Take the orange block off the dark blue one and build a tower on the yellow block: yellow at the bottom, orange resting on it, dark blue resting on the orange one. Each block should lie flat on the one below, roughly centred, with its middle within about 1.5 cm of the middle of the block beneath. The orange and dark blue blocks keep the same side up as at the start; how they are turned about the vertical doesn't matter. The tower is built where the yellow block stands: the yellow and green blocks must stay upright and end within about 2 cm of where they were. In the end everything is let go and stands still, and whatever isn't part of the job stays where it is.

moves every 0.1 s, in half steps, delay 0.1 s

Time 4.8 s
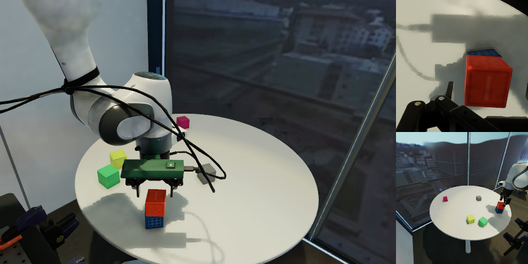C528 R478621371500600501400500491088e426465325

R503530505498506499500
R503528503498506499500
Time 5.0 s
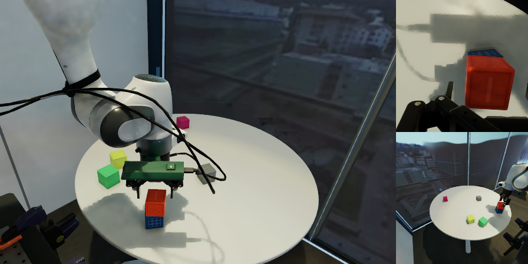C528 R478623371500600501400500491088e427466326

R503526503498506499500
R503524503498508499500
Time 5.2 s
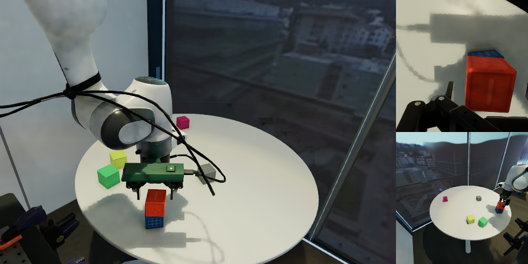C528 R478624371500600501400500491088e428467327

R504520501498508499500
R502516501498506499500
